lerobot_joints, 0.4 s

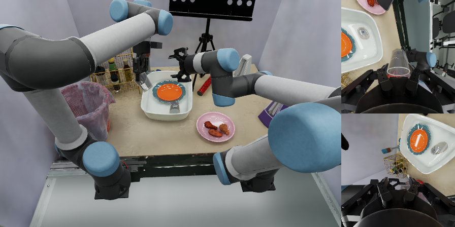R joints -167 -111 140 -174 -62 92, 360 33 334, 60 62 -50, -58 -10 -81, 66. L joints -215 -91 97 -67 -102 73, 341 173 292, -50 10 -86, -83 23 51, 57. Camera -386 72 867, 67 -3 -75, -5 -100 -1
{"right_j1.pos": -167.0, "right_j2.pos": -110.8, "right_j3.pos": 140.0, "right_j4.pos": -174.5, "right_j5.pos": -61.9, "right_j6.pos": 92.1, "right_grip.pos": 78, "left_j1.pos": -214.8, "left_j2.pos": -90.7, "left_j3.pos": 96.8, "left_j4.pos": -67.4, "left_j5.pos": -101.8, "left_j6.pos": 73.1, "left_grip.pos": 67}

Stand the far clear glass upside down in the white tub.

{"right_j1.pos": -167.0, "right_j2.pos": -110.8, "right_j3.pos": 140.0, "right_j4.pos": -174.5, "right_j5.pos": -61.9, "right_j6.pos": 92.1, "right_grip.pos": 78, "left_j1.pos": -210.0, "left_j2.pos": -80.9, "left_j3.pos": 90.4, "left_j4.pos": -55.5, "left_j5.pos": -113.9, "left_j6.pos": 97.5, "left_grip.pos": 20}
